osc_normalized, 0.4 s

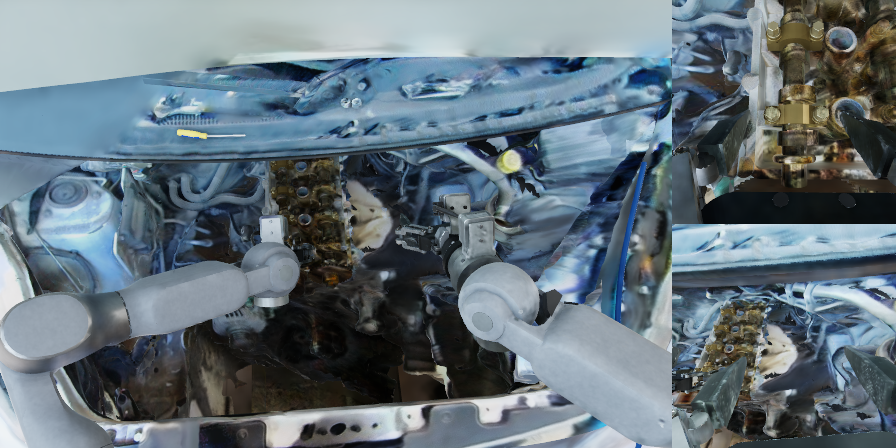R 546 -219 1116, 81 12 -58, 14 -99 -1, 88. L 626 50 854, 56 0 -83, -1 -100 0, 80. Camera 49 -42 1960, 50 -2 -87, -7 -100 -1

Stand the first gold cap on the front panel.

[0.000, 0.000, 0.000, 0.000, 0.000, 0.000, -1.00, 0.001, 0.002, -0.001, -0.003, 0.003, 0.008, 0.19]
